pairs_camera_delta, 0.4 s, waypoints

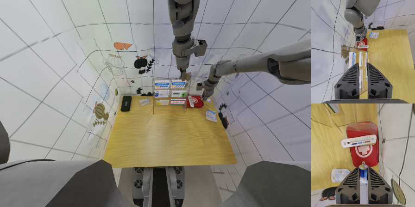R 460 -46 840, 19 51 84, 15 -86 49, 30. L 174 -167 555, 27 38 88, 3 91 -40, 31. Base. Head 0 53. Camera 745, 0 -60 -80

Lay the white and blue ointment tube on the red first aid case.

R: position x=-17 y=-5 z=+11 rotation rx=+0.2 ry=-1.6 rz=-1.9 grip=-4 | L: position x=+0 y=+0 z=+0 rotation rx=-0.2 ry=+0.0 rz=-0.2 | base forward=+0 left=+0 turn_left=+0.1 | head pan=+0.0 tilt=-0.2
